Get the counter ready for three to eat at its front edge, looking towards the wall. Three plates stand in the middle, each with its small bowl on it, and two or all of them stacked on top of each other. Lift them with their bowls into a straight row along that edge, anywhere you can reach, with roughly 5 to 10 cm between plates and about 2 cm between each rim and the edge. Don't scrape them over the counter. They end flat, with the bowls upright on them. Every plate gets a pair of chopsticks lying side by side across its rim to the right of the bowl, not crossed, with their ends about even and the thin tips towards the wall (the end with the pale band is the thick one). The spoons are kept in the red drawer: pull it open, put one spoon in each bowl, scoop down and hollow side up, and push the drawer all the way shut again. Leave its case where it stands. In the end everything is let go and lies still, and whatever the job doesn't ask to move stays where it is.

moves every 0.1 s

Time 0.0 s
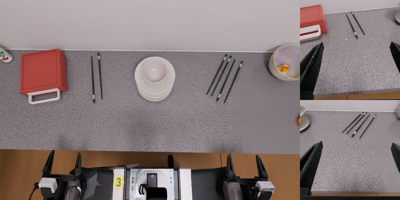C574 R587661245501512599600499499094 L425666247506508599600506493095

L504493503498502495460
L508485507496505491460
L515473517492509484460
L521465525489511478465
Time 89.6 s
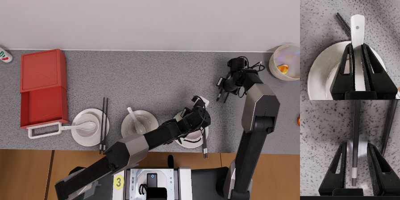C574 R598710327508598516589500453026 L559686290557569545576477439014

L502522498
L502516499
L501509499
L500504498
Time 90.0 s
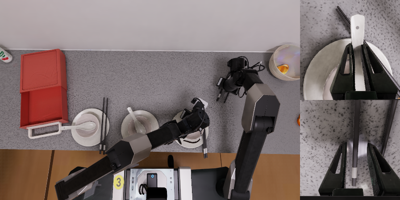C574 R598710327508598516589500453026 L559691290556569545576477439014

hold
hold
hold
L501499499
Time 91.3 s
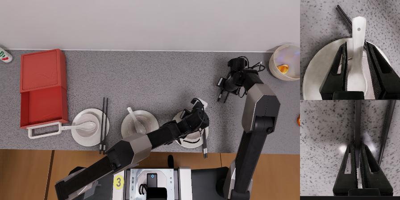C574 R599710327509598516589500454006 L559692289556570545576477439029

R499500500500500500495
hold
R500494500 L496495497
R500487500 L492489493
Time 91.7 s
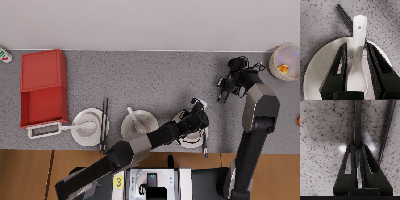C574 R599710327508599515589500454006 L558691289556570544576477440029

R500475500 L488475491
R500464503 L488464489
R501463505503500500495 L482465489499498500500
R501465506504500500495 L476472489498495501500
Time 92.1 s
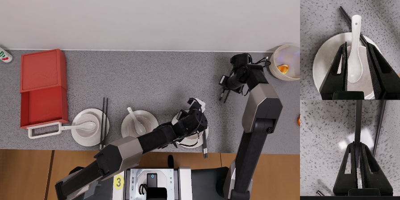C574 R598702326507599512589499454006 L552679286555570546578476442029

R501477504503500499495 L461489489495489503500
R501487504503500499495 L450500488493485503500
R501492503 L438505486492481503500
R501492502 L433505486492479502500
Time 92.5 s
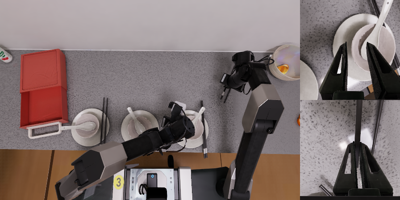C574 R598699327507599513589500454006 L533679281542576550590474464029

R501493502 L431504486491479502500
R501493502 L430504487491479501500
R501494502 L429504488491478501500
R501495502 L428505487491477501500
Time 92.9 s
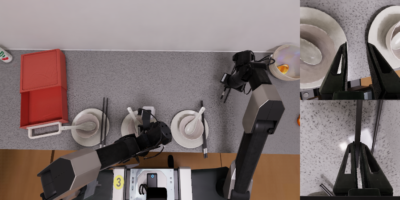C574 R598698327507599514589500454006 L507680276527582550595470497029

R501497501 L429505487492477500500
L429505487492477499500
L429505486492477498500
L429505486492477498500
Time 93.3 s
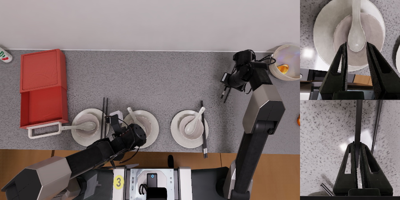C574 R598697327508599515589500454006 L480682272513587547590469531029

L429505485492476497500
L429505485493475496500
L429505485494475495500
L429505485494475495500
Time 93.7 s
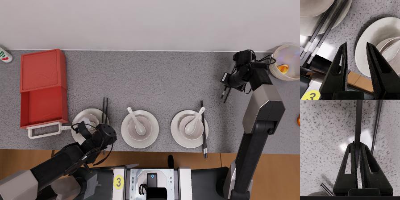C574 R598697327508599515589500454006 L454684267504591542573468561029

L429505485494474495500
L429505485495473494500
L429505485496472494500
L429504484496471494500
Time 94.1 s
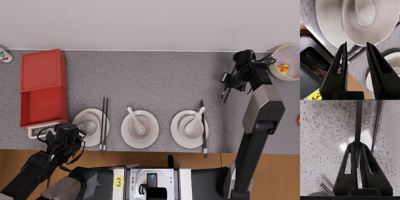C574 R598697327508599515589500454006 L428686262499593536545468583029

L429505484497470494500
L427505483498469493500
L425506482498468492500
L422506481498466491500
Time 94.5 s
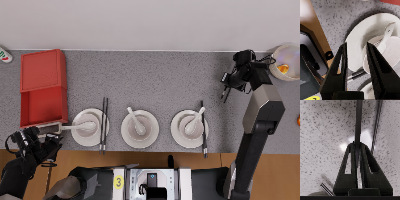C574 R598697327508599515589500454006 L405687258496594533515468593029

L426510482498468491500
L432513484499471492500
L457527491499481495500
L479538499500491498500
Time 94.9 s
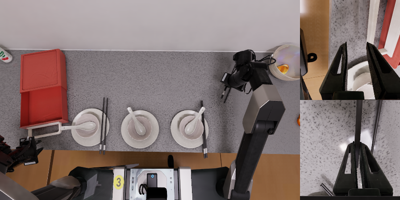C574 R598697327508599515589500454006 L383693255492594532484467593029

L496538501499497497500
L501533500499499497500
L502518501
L503508499
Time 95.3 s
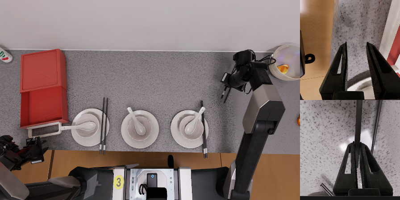C574 R598697327508599515589500454006 L383703255494595531481468593029

L502502500
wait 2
R496494498 L500501505
R492488495 L499501510
R479479490500499500495 L497501515
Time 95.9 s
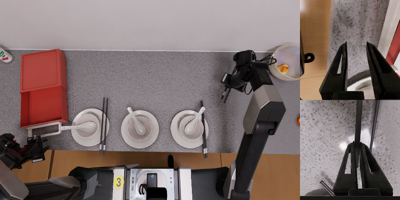C574 R598696326508599514588500453006 L383704256494595531480469593029

R466473489501497500495 L495500518
R446480488501494501495 L494500525
R434489487500492501495 L493500531
R427497482499490501495 L491500539
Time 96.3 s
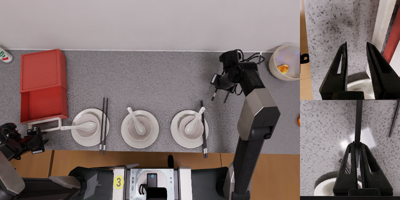C574 R580690321507599514590500457006 L381704266494595531480469593029

R426501479499489500495 L490500543
R427502474499489500495 L490500546
R428500471500489501495 L490500546
R431499465500489501495 L490499546
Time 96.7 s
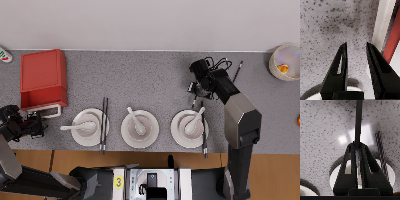C574 R555691312506599513594499466006 L378704283494595530480469593029

R433498461500489500495 L490499545
R437498456500489500495 L492500540
R439498453500489501495 L493500535
R443498448501489501495 L495500526
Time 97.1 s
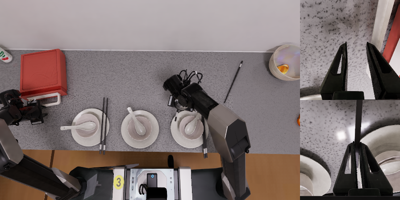C574 R533691297505599513597499476006 L375703296494595531481469593029

R446497446501489501495 L496500519
R451497441501488501495 L497500514
R454496439501488501495 L497500512
R461496437501488501495 L498500508
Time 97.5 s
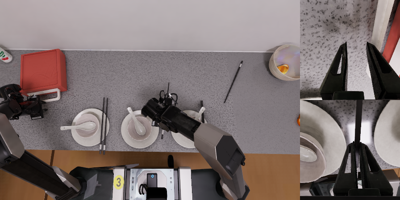C574 R517691277503599515599499487006 L374703301494595531481469593029

R465496438502488501495 L499500504
R475503448501490501495 L500500503
R481509457501492501495 L500500503
R490522474501495500495 L500500503
